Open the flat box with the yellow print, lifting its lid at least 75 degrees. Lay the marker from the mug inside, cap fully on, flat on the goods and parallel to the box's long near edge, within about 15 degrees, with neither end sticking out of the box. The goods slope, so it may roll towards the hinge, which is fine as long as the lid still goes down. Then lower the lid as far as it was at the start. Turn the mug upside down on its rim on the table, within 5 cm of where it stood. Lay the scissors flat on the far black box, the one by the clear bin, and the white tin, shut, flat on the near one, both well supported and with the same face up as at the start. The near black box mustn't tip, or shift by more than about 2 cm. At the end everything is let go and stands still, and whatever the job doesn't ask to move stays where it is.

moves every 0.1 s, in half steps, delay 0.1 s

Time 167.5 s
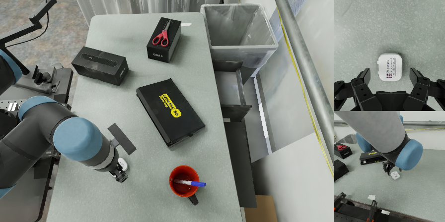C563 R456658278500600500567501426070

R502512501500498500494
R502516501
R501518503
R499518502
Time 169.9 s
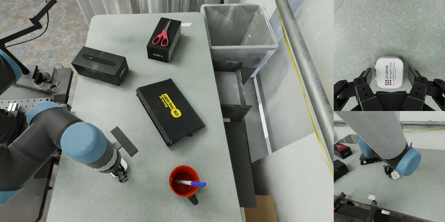C563 R456664278500600500568500427064

hold
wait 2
R501500498500500500470
R501500498500500500470
R500500500500500500470
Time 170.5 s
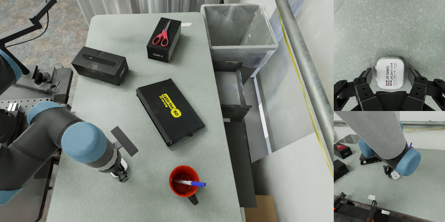C563 R456664278499600500568501427064

hold
R500500500500500500485
R500498500500500500486
R500498500500500500486
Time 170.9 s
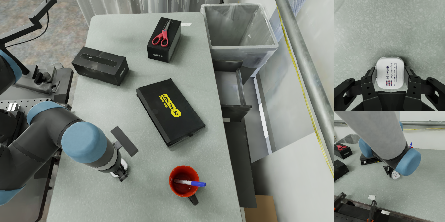C563 R456664278499600500568501427048

R500498500500500500486
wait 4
R500486500
R500474500
R500462500
R501452498
R503458497
R503468497
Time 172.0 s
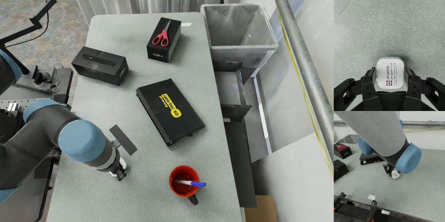C563 R455661278499600501568501427048

R503478497
R503486497
R506490495
R506492495
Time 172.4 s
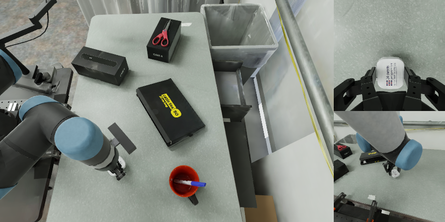C563 R455658278499600501568501427048

R506492495
R503494497
R503496499
hold
